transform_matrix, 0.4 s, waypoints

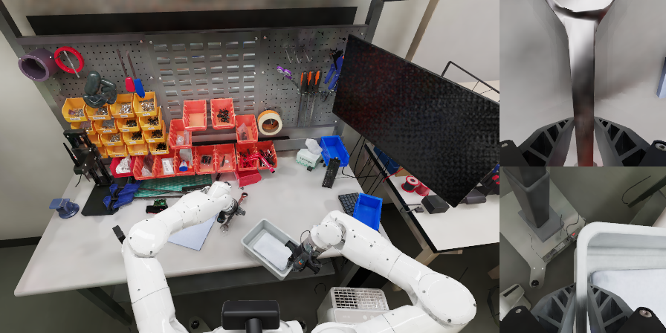R 321 -157 75, -7 38 -92, 64 73 25, 8. L 616 76 39, 42 -16 -90, 46 88 6, 17. Camera -104 7 1058, 70 0 -71, 0 -100 0
right matrix: -0.762 0.643 -0.073 0.321 0.575 0.725 0.378 -0.157 0.296 0.246 -0.923 0.075; gripper: 0.008
left matrix: -0.782 0.464 0.416 0.616 0.439 0.884 -0.160 0.076 -0.442 0.058 -0.895 0.039; gripper: 0.017

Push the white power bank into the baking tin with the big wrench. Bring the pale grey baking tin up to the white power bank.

right matrix: -0.387 0.913 0.126 0.364 0.875 0.320 0.363 -0.140 0.291 0.251 -0.923 0.073; gripper: 0.000
left matrix: -0.830 0.362 0.424 0.635 0.341 0.931 -0.129 0.075 -0.442 0.037 -0.896 0.019; gripper: 0.000
